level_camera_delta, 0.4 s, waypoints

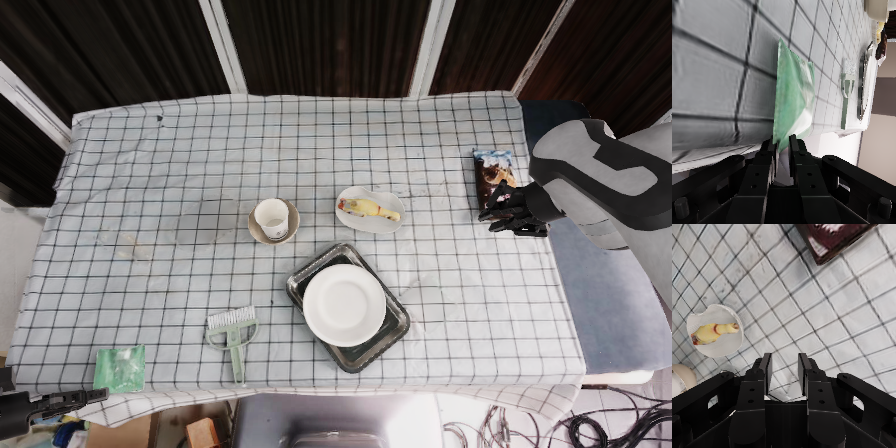R 302 701 316, -42 90 10, 73 40 -56, 24. L -484 849 0, 81 53 25, 51 -85 16, 10. Camera 865, -1 92 40, 100 1 0

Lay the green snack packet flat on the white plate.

R500500500500500500501 L499482500500500500490
